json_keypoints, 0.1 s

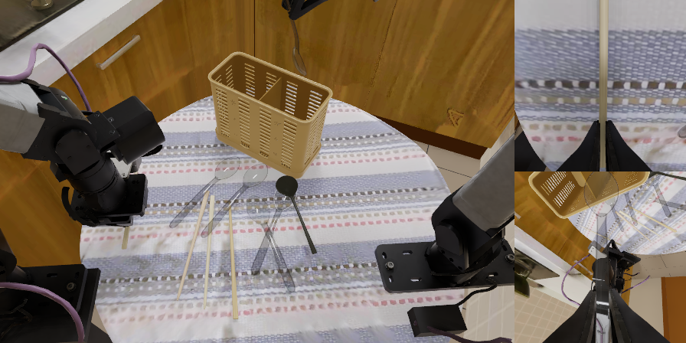R 211 -91 328, -3 54 -84, -89 -39 -22, 11. L 119 174 19, 9 0 -100, 0 -100 0, 4. Camera -191 -21 553, 59 -4 -80, -7 -100 0
{"right": {"points": [214.1, -156.6, 428.5, 224.7, -85.3, 331.3, 197.3, -97.2, 324.5]}, "left": {"points": [108.9, 174.3, 138.5, 119.2, 161.9, 19.0, 119.2, 185.9, 18.9]}}

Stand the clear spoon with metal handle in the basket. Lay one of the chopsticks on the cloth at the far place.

{"right": {"points": [218.7, -160.3, 419.8, 222.3, -89.6, 322.4, 204.3, -97.3, 318.2]}, "left": {"points": [108.9, 174.2, 138.6, 119.2, 155.7, 19.1, 119.2, 192.0, 19.0]}}
